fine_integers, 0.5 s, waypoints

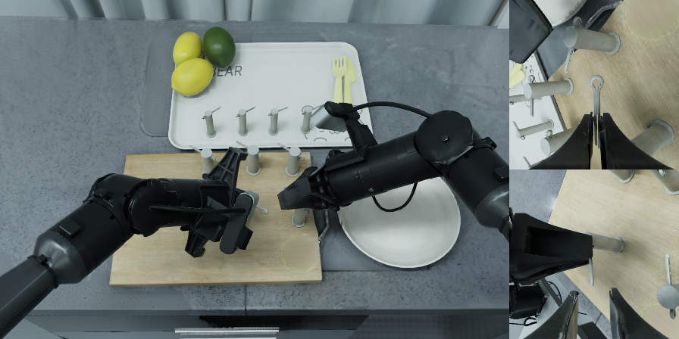R 298 -29 139, 2 76 -65, 46 -59 -67, 20. L 306 37 106, 41 -53 -74, -68 37 -64, 3. Camera 5 11 705, 51 2 -86, 3 -100 -1
29804,-2895,13861,-22364,-5303,-2679,1978,30625,3684,10552,-13158,24985,-10699,324

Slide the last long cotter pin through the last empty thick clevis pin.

29060,-2652,14330,-22145,-5365,-2558,1918,30935,2833,12542,-12737,24393,-11715,0
